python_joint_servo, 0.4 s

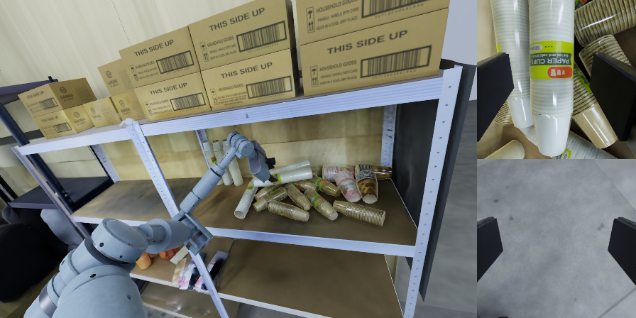R joints 114 -76 -88 -78 16 51 -6, 564 -420 -286, 57 -2 -82, 0 -100 3, 88. L joints -135 -50 97 -106 -30 93 33, 673 660 132, 56 14 -82, -55 -67 -50, 61. Base. Head 54 32. Camera 145 33 613, 47 78 -41, 77 -59 -24
right.servo_j([1.994, -1.328, -1.529, -1.359, 0.274, 0.888, -0.113])
right.gripper.move(0.088)
left.servo_j([-2.348, -0.867, 1.695, -1.844, -0.531, 1.618, 0.568])
left.gripper.move(0.061)
base.move(0.000, 0.000, 0.000)
head.move(0.950, 0.560)

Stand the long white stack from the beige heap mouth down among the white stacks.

right.gripper.move(0.087)
left.servo_j([-2.348, -0.887, 1.706, -1.776, -0.521, 1.540, 0.590])
head.move(0.949, 0.559)
